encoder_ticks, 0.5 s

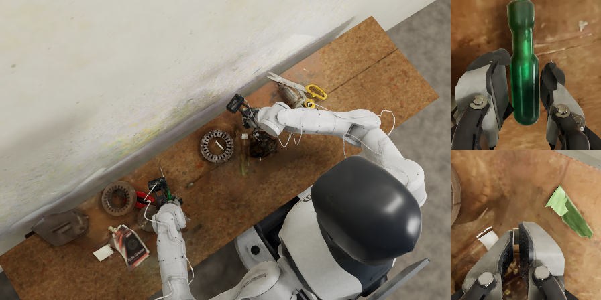R joints -38 -66 35 -95 -49 35 77, 492 -63 96, 44 17 -88, 31 -95 -3, 4. L joints 67 -24 -52 -101 24 9 -55, 402 371 29, 33 -8 -94, -27 -96 -1, 23. Camera 251 209 1456, 13 -10 -99, -58 -81 0
1619,1302,2442,964,1488,2448,2927,4,2808,1772,1451,894,2325,2152,1425,23

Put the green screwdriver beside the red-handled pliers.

1685,1098,2324,1135,1492,2411,2843,1,2812,1751,1463,918,2340,2143,1442,0
